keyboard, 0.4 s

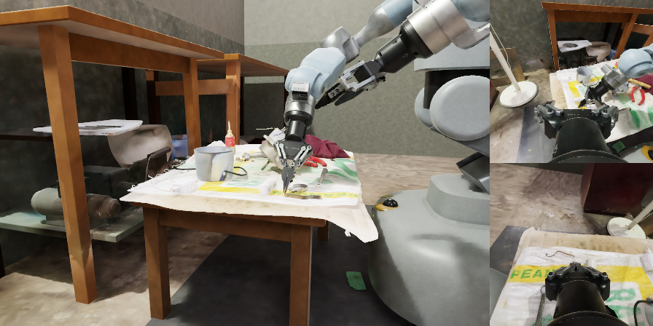R 90 213 729, -23 80 -55, -96 -10 26, 2. L 153 26 643, -66 59 46, 55 -3 83, 104. Camera 230, 0 20 98, 100 1 0

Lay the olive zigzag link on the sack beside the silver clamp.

R> a1 x2
